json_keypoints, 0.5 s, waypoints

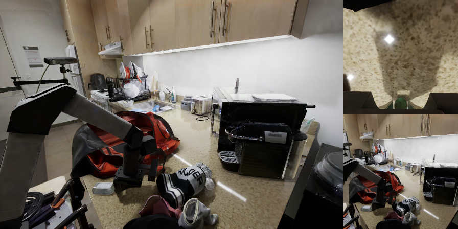R 293 43 17, -12 11 -99, -70 -72 1, 28. Camera 161 -434 471, 63 70 -33, 74 -67 -3
{"arm": {"points": [307.9, 29.6, 135.8, 309.8, 59.8, 17.2, 276.7, 25.5, 17.5]}}

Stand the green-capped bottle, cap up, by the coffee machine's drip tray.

{"arm": {"points": [308.4, 29.3, 135.1, 305.2, 55.6, 16.9, 282.2, 31.4, 16.9]}}
